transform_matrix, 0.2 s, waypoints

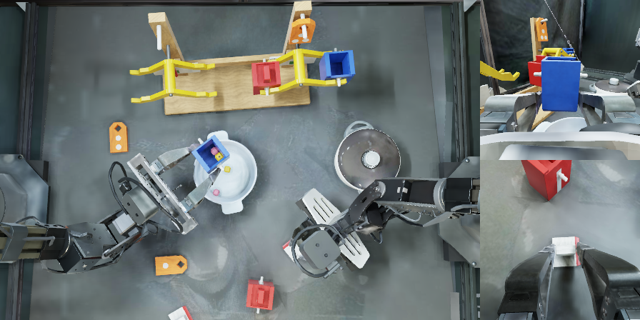R -72 -109 29, -44 55 -71, 77 63 1, 23. L 83 54 131, 63 -78 0, -78 -63 -1, 40. Camera -2 -9 857, 12 1 -99, 1 -100 -1
right matrix: -0.453 0.774 -0.443 -0.072 0.547 0.633 0.547 -0.109 0.704 0.006 -0.710 0.029; gripper: 0.023
left matrix: -0.013 -0.778 0.628 0.083 -0.005 -0.628 -0.778 0.054 1.000 -0.013 0.004 0.131; gripper: 0.040

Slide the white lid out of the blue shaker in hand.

right matrix: -0.451 0.771 -0.450 -0.073 0.555 0.637 0.535 -0.112 0.699 -0.008 -0.715 0.027; gripper: 0.043
left matrix: -0.136 -0.767 0.627 0.084 -0.102 -0.618 -0.779 0.055 0.985 -0.170 0.006 0.132; gripper: 0.000
